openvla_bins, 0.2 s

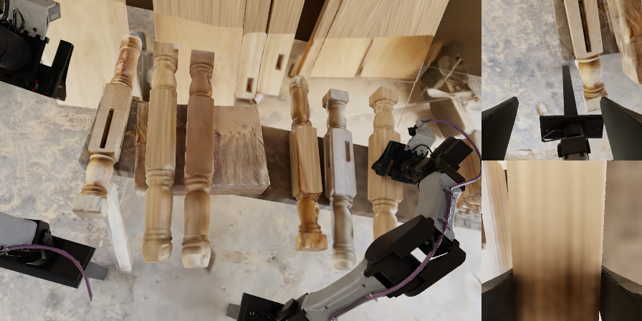R 434 22 914, -7 -26 96, 96 25 14, 66. L -387 -145 587, -6 -3 100, 95 32 6, 86. Camera 850, 21 -39 -90

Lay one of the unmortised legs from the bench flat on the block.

108 121 114 128 126 125 74 128 128 128 128 128 128 255
